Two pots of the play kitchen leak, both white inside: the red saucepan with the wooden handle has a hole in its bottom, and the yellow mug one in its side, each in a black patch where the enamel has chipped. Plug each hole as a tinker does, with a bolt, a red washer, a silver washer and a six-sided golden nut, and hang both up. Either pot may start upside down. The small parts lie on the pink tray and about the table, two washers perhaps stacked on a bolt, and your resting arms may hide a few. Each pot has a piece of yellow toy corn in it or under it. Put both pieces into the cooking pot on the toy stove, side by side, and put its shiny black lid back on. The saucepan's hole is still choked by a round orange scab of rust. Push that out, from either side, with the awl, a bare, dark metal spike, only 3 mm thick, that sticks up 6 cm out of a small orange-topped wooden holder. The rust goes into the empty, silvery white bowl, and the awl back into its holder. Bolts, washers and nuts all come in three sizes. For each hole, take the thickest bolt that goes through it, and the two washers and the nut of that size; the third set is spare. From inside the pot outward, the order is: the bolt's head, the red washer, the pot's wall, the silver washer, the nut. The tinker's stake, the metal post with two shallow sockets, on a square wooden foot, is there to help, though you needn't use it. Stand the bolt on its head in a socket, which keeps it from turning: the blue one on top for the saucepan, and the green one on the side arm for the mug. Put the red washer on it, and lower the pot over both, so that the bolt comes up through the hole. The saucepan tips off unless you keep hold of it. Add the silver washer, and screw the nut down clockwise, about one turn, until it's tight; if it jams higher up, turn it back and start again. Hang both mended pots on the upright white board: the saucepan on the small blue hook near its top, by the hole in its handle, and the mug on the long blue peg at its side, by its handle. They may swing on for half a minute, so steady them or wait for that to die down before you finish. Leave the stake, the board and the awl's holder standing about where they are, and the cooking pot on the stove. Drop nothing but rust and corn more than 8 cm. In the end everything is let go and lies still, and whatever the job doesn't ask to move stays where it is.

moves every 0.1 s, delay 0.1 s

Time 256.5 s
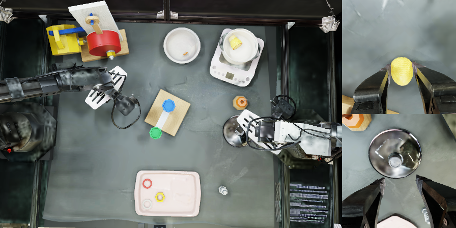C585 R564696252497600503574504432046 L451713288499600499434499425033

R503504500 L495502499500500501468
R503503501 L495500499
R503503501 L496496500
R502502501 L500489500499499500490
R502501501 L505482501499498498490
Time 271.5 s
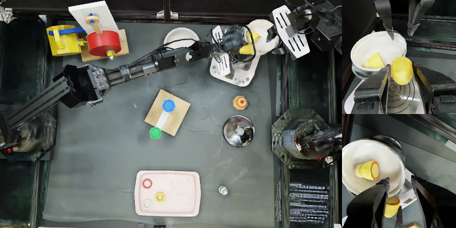C585 R585690323499600505542505409032 L568691318593533517519499402033

R502515495
R502512495
R502509495
R502508495
R503507495497500499475
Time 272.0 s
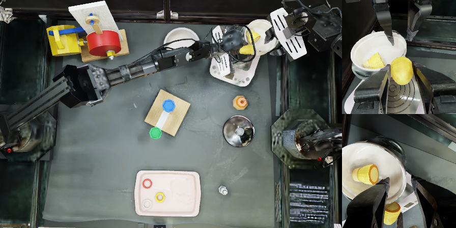C585 R585692323499600505542505409032 L568691318593533517519499402033

R502507495497500499475
R502507494497500499488
R502505495
R501504497
R500502498
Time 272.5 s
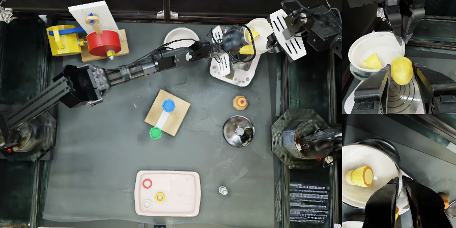C585 R585694323500600504542503409004 L568691318593533517519499402033

R501501499
R500501498
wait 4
R500501500500500500496 L498497498500500501490
L496496494499501502490
L489491489498501506490
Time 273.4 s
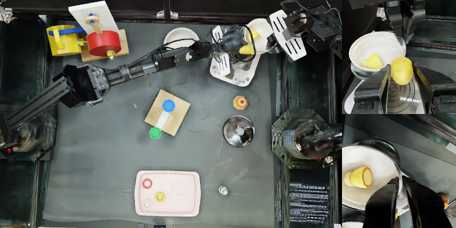C585 R585694322500600503542503409004 L568690318593534517519499402033

L484487485497502509490
L476483483497501512490
L470484480497501514490
R499499500 L464487483498499515490
R497499499 L461488486499498515490
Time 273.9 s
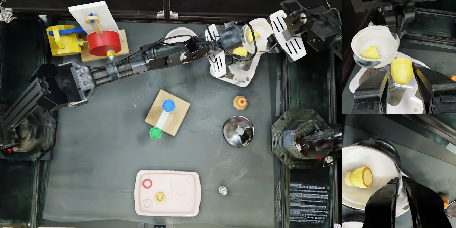C585 R585694322500600503542503409004 L557682312586549515520495402033

R495498497 L462493491500497513490
R492497496 L464495495501496512490
R486497493 L474499496501497509490
R480496490 L481503496501498507490
R474496487 L489506497501499504490
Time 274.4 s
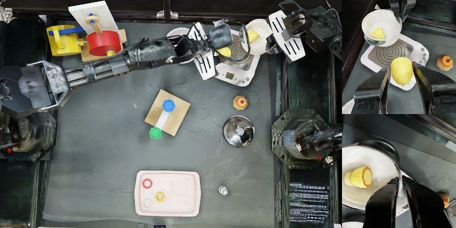C585 R583694321501600503541502409004 L544676310577560520526498404033

R471495486 L494508497
R471496486 L497508497
R472496487 L498507497
R475496489 L499507497
R478496490 L499505497
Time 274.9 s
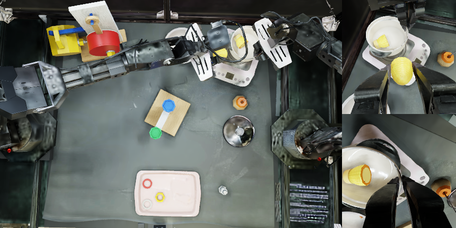C585 R572693315501600502542502409004 L543677310576561521527499404033

R482498493 L500503499
R484498495 L500502500
R488498497
R489498498
R490499498 L499502501
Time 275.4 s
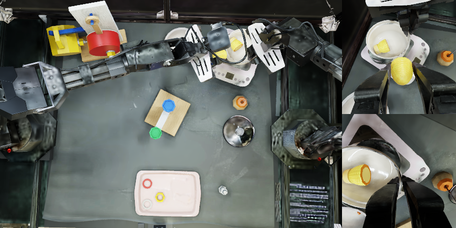C585 R569693313501600502541502409004 L543678309576562520526500404033

R491499499
R491498499
R491498499
R491498499 L499502501
R492498499
R491498499
R491498499
R492499499
R492498499
R494498499501499501528
R497499499501499501528
R499499500501500501519
R499497500
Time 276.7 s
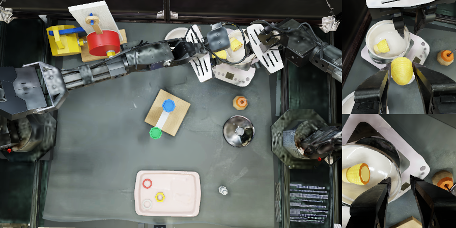C585 R569694313501600502541501409030 L543678309576562520526499404033

R498492501
R498486502
R500474499502499501500
R502464495502498502500
R506459483503495502500
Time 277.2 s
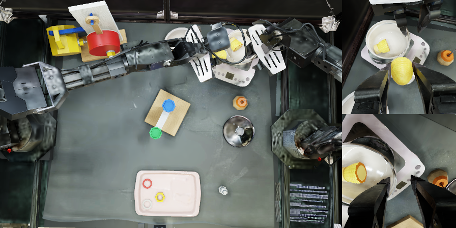C585 R570689310501600500542500409030 L543678309576562520526499404033

R509458471503493502500
R509468454502490501517 L504500501
R509477441501488501517 L507501503500500499490
R504490435501487501510 L517503506501501496490
R499498434501488501500 L524507509501501495490
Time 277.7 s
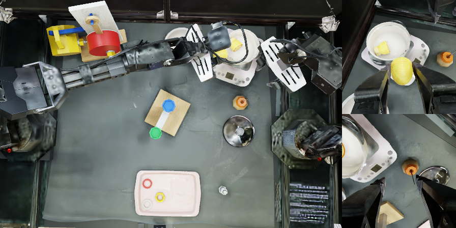C585 R574677290500600502555502416046 L545677310577560520526499403033

R493506436501488500500 L531511511502501493490
R489510439501488500500 L535511515502500492490
R487516445500489500500 L534513516502500491490
R485520450501490500500 L530515516503500492490
R485526458500491501500 L525517515503500493490
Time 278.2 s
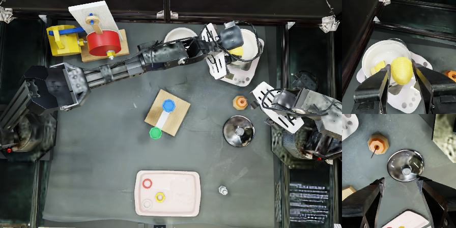C585 R569683263499600502567502426047 L559680313584550520524499403033

R487530463500492500500 L522517514502500493490
R491530476500495500500 L516517512502499494490
R494529483500496500500 L512516512501499495490
R496521492 L508512509501499497490
R497514496 L505509508
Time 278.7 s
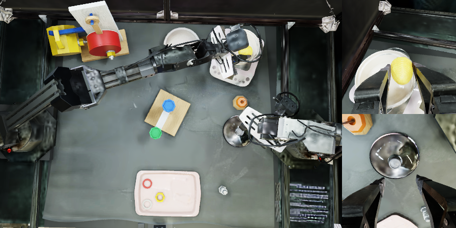C585 R565695253498600502574503433047 L566686315588543521524499403033

R498507498 L502506507
R499503498 L501504507
L500504506
L500504506
L500505506
